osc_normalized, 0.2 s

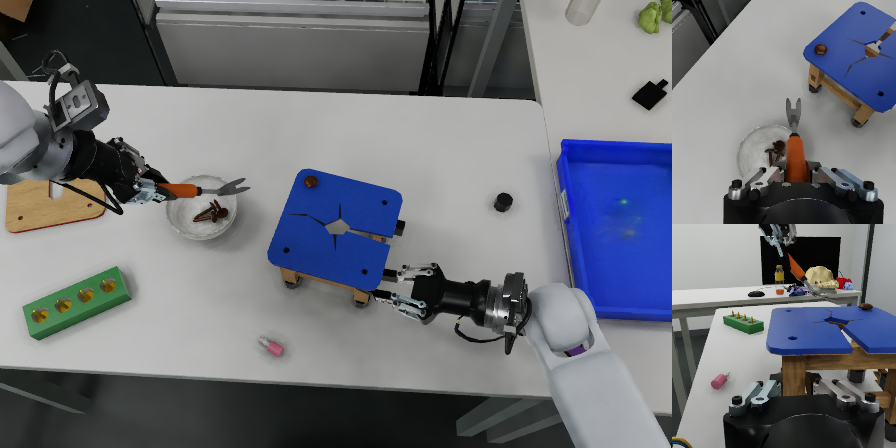R 479 -8 86, 20 95 -24, 98 -21 0, 24. L 558 289 197, 25 -35 -90, -85 -52 -4, 21. Camera 167 14 896, 45 3 -89, 7 -100 0

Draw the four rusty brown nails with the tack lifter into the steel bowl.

[0.000, 0.000, 0.000, 0.000, 0.000, 0.000, 1.00, -0.026, -0.166, 0.024, -0.082, -0.038, 0.032, 1.00]
